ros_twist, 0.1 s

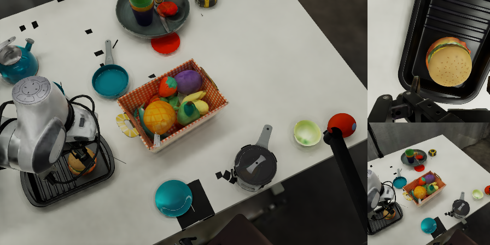R 553 -20 88, 0 0 -100, 99 13 0, 88. Camera 115 -58 1040, 34 -23 -91, -57 -82 0

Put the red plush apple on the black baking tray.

twist: {linear: {x: -0.014, y: -0.219, z: 0.149}, angular: {x: 0.08, y: 0.07, z: 0.01}}
gripper: {position: 0.088}
